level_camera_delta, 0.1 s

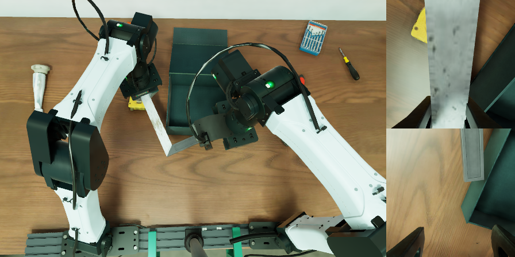R 97 588 189, -12 99 1, -29 -4 96, 54. L -115 659 321, 0 100 -1, 91 1 42, 25. Camera 785, 3 95 32, 100 -4 0

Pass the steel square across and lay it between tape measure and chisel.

R532499497497519498500 L461504521501515500490
